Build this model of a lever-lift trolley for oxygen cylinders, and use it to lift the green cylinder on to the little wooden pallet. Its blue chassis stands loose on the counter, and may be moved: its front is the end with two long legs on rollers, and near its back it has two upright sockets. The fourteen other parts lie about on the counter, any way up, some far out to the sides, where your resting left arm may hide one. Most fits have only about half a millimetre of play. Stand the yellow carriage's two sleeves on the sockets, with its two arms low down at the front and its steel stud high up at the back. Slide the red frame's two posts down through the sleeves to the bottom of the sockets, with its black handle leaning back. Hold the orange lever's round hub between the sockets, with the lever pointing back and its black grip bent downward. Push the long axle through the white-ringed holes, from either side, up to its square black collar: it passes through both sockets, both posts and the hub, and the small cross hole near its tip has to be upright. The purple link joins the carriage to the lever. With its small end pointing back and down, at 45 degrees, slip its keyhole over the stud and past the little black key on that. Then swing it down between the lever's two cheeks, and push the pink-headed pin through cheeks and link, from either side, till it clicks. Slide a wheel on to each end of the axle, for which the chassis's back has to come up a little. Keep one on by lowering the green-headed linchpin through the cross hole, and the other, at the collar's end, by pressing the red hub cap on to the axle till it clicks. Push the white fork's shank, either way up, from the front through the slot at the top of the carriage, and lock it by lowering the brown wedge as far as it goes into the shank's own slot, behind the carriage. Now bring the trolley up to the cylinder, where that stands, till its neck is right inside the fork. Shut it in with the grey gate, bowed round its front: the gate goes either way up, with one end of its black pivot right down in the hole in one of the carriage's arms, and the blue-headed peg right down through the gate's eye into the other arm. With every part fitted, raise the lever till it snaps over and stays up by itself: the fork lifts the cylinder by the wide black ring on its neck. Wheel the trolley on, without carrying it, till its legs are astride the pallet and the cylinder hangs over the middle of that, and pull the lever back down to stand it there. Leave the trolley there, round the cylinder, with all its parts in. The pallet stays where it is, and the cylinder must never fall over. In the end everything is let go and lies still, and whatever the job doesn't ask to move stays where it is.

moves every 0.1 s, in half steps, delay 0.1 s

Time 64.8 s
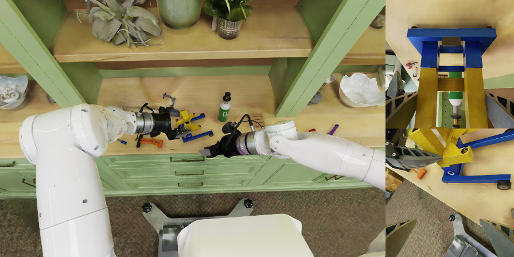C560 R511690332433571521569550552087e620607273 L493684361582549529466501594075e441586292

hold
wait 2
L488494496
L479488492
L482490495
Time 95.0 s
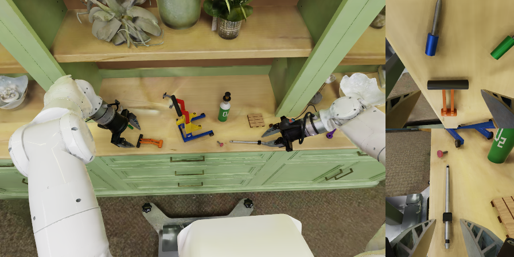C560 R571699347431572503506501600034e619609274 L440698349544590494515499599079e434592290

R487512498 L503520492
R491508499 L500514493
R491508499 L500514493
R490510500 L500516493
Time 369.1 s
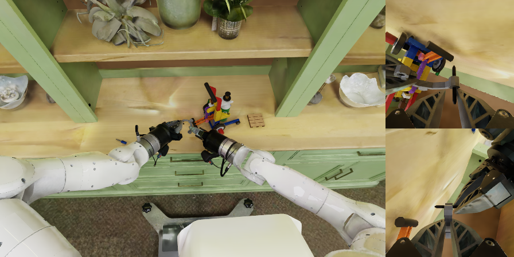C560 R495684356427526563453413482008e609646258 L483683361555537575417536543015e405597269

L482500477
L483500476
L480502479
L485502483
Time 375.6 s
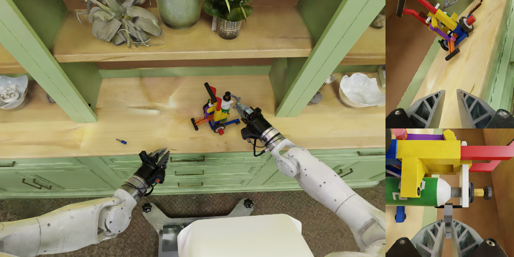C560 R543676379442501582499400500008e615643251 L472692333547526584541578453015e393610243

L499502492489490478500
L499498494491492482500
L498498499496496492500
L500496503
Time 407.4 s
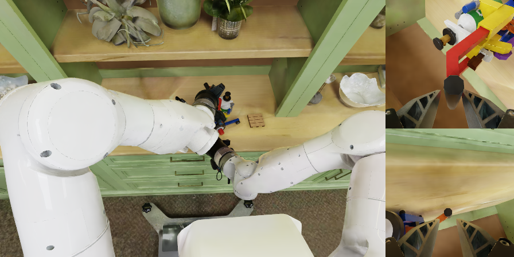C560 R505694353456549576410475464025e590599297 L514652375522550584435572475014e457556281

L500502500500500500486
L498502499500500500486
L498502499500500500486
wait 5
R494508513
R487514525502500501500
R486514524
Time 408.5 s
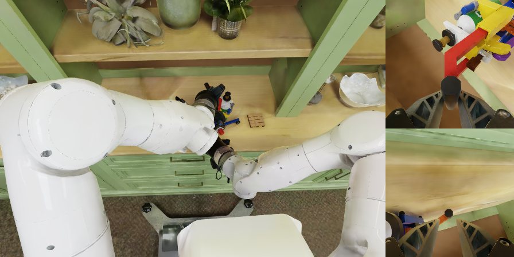C560 R505694355456548576410475464025e590600297 L514652375522549584435572475015e457556281

R489514519
R490512515e502522497
R491508513e505520496
R495508511
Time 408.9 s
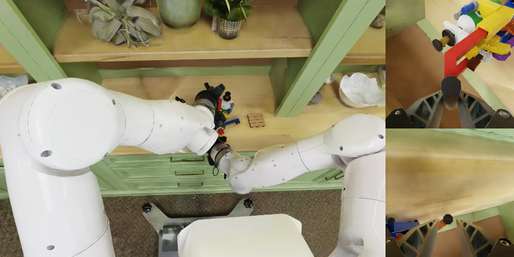C560 R502697359456548576410475464025e589604297 L514653375522549584435572475015e457556281

R494504508
R494506505
R493506507
R492506509
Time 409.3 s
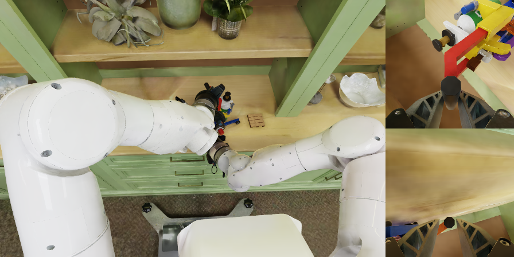C560 R502698361456548576410475464025e588606297 L514653375522549584435572475015e457556281

R493504507
R496502502500500500474
R498502499500500500474
R498502499500500500487
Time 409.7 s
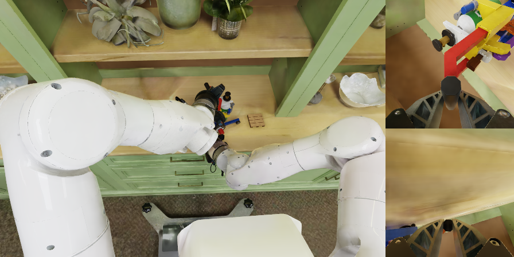C560 R501699362456548576410475464013e587606298 L514653375522549584435572475015e457556281

R498502499500500500487
R498502499500498500487
hold
hold
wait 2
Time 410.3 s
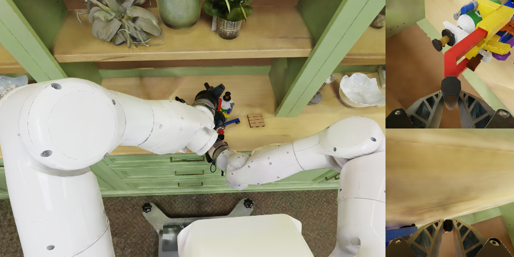C560 R501699362456547576410475464013e588606297 L514653375522549584435572475015e457556281

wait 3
R500494500497500508490
R500488500495500514490
R500482500492502519490
R502478501491502523490
R503478502491500523490
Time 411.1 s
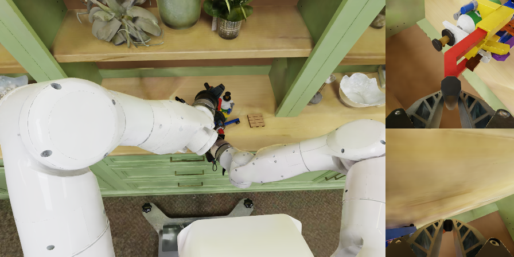C560 R501696362450545574414462465013e593607295 L514653375522549584435572475015e457556281

R503478502491500523490
R503478502490502525490
R505478503490502525490
R507478505491502523490
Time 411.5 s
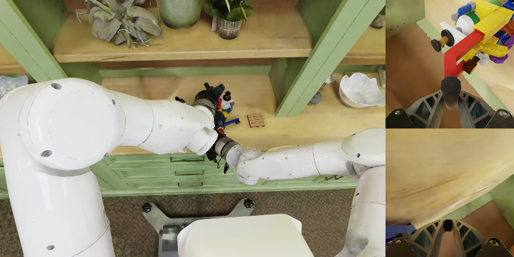C560 R501692362442541570422446468013e600609291 L514653375522549584435572475015e457556281

R507478505491502523490
R508478506491502523490
R508478506493502524490
R510478507493502524490
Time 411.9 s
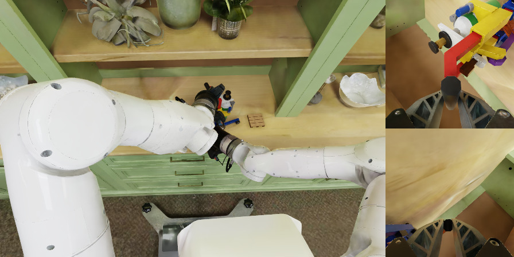C560 R502688362436536568433432472013e606611286 L514653375522549584435572475015e457556281

R510480507491500523490
R511480508491500523490
R511480508491502523490
R511480508491502523490
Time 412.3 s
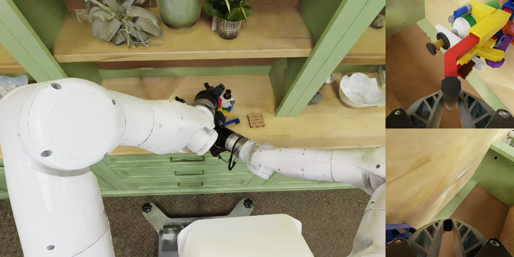C560 R504685363431530566444421476013e609613283 L514653375522549584435572475015e457556281

R513482509491502523490
R514482508491502523490
R514482508491502523490
R516484509491500523490e510520482
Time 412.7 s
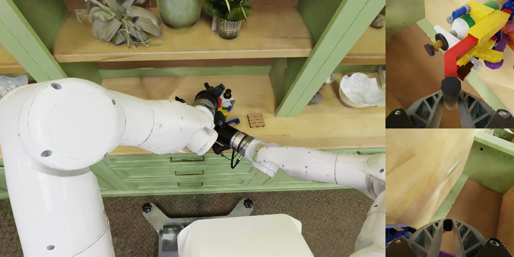C560 R507681364426521564460410484013e612616280 L514653375522549584435572475015e457556281

R516486509494500523490e509520484
R515486510493502524490
R515486510491502523490
R514488508492500519490
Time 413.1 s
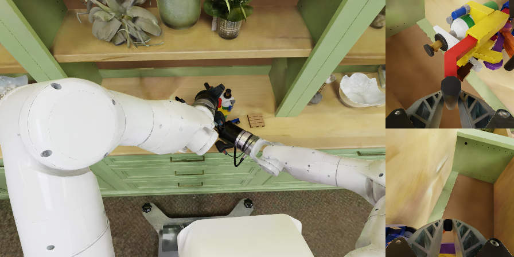C560 R509679365423513563474404488013e613618278 L514653375522549584435572475015e457556281

R514490508494500515490
R510492507496502512490
R507494507497502508490
R504496505
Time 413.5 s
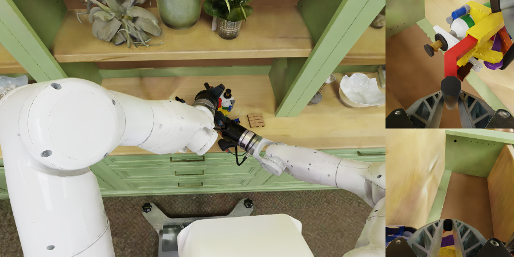C560 R511678366422508562484401493013e613620277 L514653375522549584435572475015e457556281

R502498504
R502498504
R502498504
R502498504
R502498504
R502498504
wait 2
R500498503500500500514
R502498501500500500514
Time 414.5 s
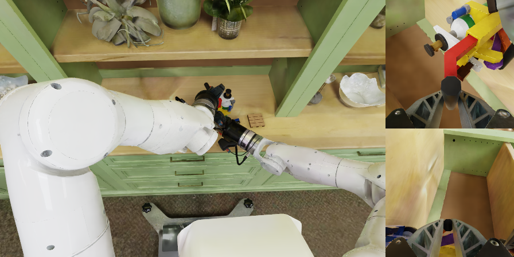C560 R512677366422508562485401493014e613620277 L514653375522549584435572475015e457556281

R500500500500500500510
hold
R497502498
R497502498
R498502496
R512500486
R523498477
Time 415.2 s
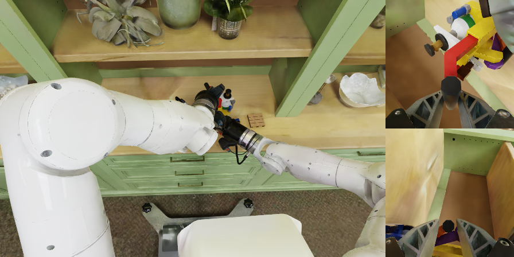C560 R512677366423507563485401493025e614620276 L514653375522549584435572475015e457556281

R518502478
R511502481
R509500480
R512502479
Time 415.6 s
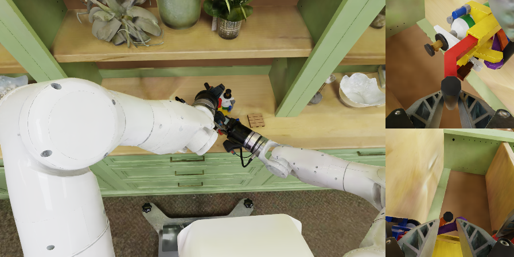C560 R517676363423507563485401493025e617618273 L514653375522549584435572475015e457556281

R508502481
R509502484
R506502485
R506502485
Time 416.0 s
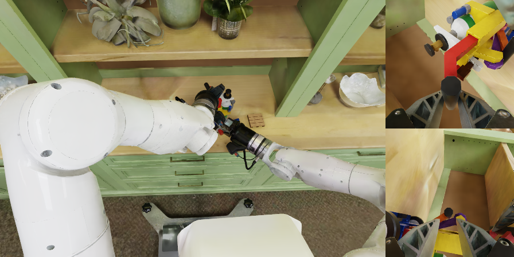C560 R520676361423507563485401493025e619617271 L514653375522549584435572475015e457556281

R506502485
R504502488
R498502489
R494502491
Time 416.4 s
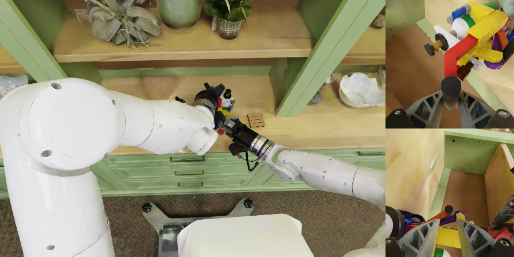C560 R521676360423507563485401493025e619617270 L514653375522549584435572475015e457556281

R496502492
R497504493
R496504495
R496502495
R496504495
R496504495
R496502495
R497502493
R497504493
R496504495
R496504495
R492504494500506500500 L500500503500506500490
R489504495500512500500 L500500503500514500490
R481504489499512502500 L497502505500516500490
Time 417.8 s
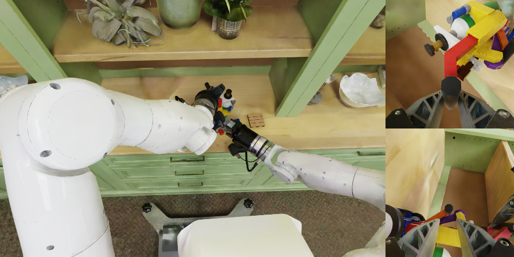C560 R521676360426507567484402493025e619618270 L514653376526549583434572478015e456556281

R484502491499514502500 L497500505500516500490
R482502490497514500500 L497500505500516500490
R482502490497514500500 L494502505500514500490
R481502492499514502500 L494502505500514500490
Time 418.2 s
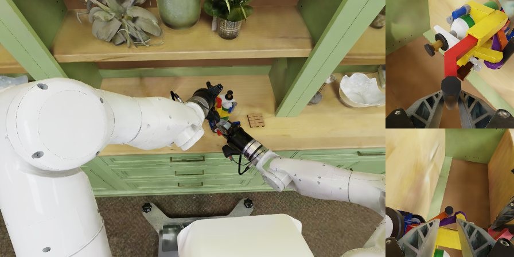C560 R519676361435507575483402495025e618620271 L515653376536549579432572486015e453555280

R481504492499514502500 L494500505500516500490
R481504492497514500500 L494500505499516502490
R483502493497514500500 L494500505499514502490
R482500495499512502500 L495500507500516500490
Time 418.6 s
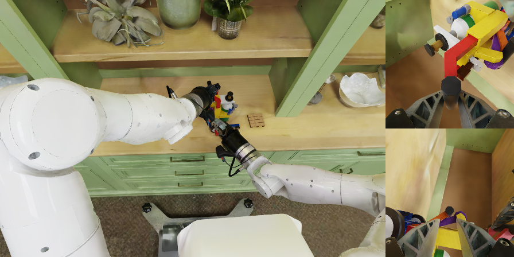C560 R517676361444507583483402497025e616623272 L515653377545550574430572494015e451555280

R482502495499512502500 L498502506500516500490
R483504496499514502500 L497502508500514500490
R482502495499514502500 L495500507500516500490
R482502495499514502500 L493500507502516501490
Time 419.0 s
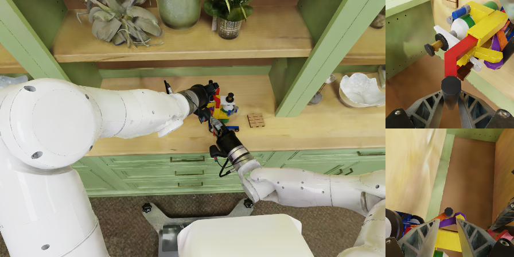C560 R516676361453507588483401498025e612627274 L515653378553550569430572501015e450556280

R483502496499514502500 L495500507502516501490
R483504496497514500500e476536500 L497502508500516500490
R485502497497514500500e474538499 L494502508500514500490
R485500497498516503500 L495500507500514500490
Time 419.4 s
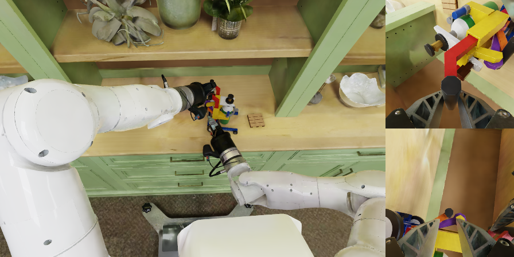C560 R514676362463507593482402501025e607634275 L516653378561550562431572510015e448558281

R484502499500514503500 L495500507502516501490
R487504501499516502500 L497500508503516500490
R499512502496520502500 L497502508501516498490
R500512503495520504500 L494502508500514500490
